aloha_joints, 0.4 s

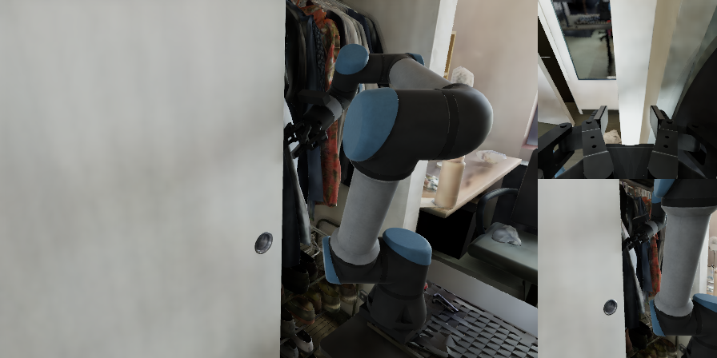R joints -220 -114 105 -32 -50 -151, 293 135 429, -3 86 -50, 100 3 0, 47. Camera -342 732 702, 71 -59 -38, -64 -77 0
[-3.845, -1.988, 1.840, -0.565, -0.872, -2.628, 0.56]

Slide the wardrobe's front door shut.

[-3.754, -2.029, 1.873, -0.611, -0.804, -2.546, 0.56]
